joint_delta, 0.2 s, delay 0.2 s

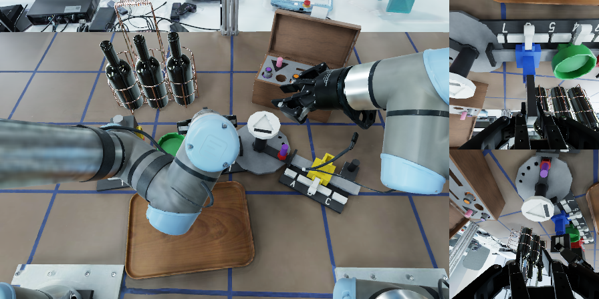R joints 85 -106 141 -162 -53 122, 435 -113 249, 51 56 -65, -84 50 -24, 38. L joints -126 -101 -132 -2 120 145, 433 60 162, 70 11 -70, -16 99 0, 20. Camera 4 6 702, 54 1 -84, 1 -100 -1

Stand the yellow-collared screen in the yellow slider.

R545635331609282828502 L470558497430517472517
